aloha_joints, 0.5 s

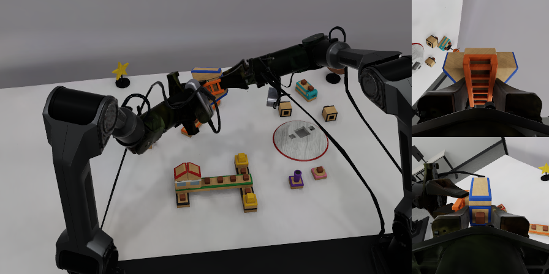R joints 12 124 -88 81 61 92, 415 11 252, 8 93 -35, 88 -23 -42, 31. L joints -24 104 -40 27 -50 46, 386 62 251, 71 -68 -19, 48 27 84, 31. Camera -489 151 1047, 68 -7 -73, -11 -99 0
[-0.421, 1.813, -0.692, 0.464, -0.874, 0.794, 0.31, 0.215, 2.164, -1.530, 1.410, 1.065, 1.598, 0.31]

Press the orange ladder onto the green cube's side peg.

[-0.421, 1.811, -0.688, 0.464, -0.870, 0.793, 0.44, 0.212, 2.170, -1.532, 1.404, 1.063, 1.598, 0.00]
